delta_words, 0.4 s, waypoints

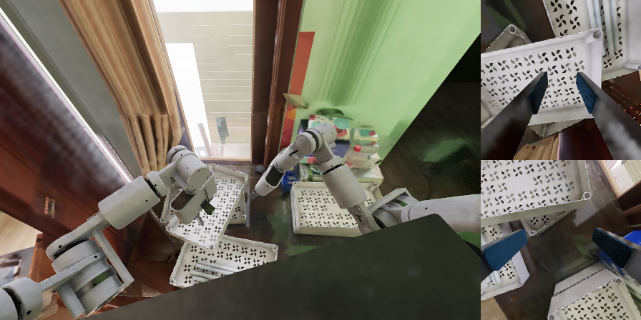R 56 678 444, -32 93 20, 53 0 85, 94. L -143 696 328, 6 100 -4, -54 0 -84, 40. Base. Head -16 52. Camera 853, -2 76 65, 100 3 0

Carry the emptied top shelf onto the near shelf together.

R left 1 up 1 away 1 tipaway 0 L right 0 tipaway 0 close 1 B497505522 E500498
